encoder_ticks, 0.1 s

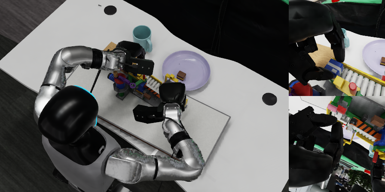R joints -51 -58 67 -16 -27 27 1, 335 -78 168, 22 7 -97, 66 72 21, 0, tips -7 82 126, -5 91 125, -48 45 62. L joints -87 37 -100 18 -57 46 26, 393 91 162, -3 -14 -99, -100 4 3, 26, tips 6 -72 131, 6 -102 130, -40 -46 63. Camera -286 -384 1383, 42 27 -86, 55 -84 0
1471,1387,2809,1864,1742,2355,2055,0,-7,82,126,-5,91,125,-48,45,62,1059,2472,913,2249,1395,2574,2340,26,6,-72,131,6,-102,130,-40,-46,63

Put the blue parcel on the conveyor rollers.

1433,1403,2844,1892,1705,2332,2088,0,-7,82,126,-5,91,125,-48,45,62,1054,2469,917,2255,1401,2567,2346,0,6,-72,131,6,-102,130,-40,-46,63
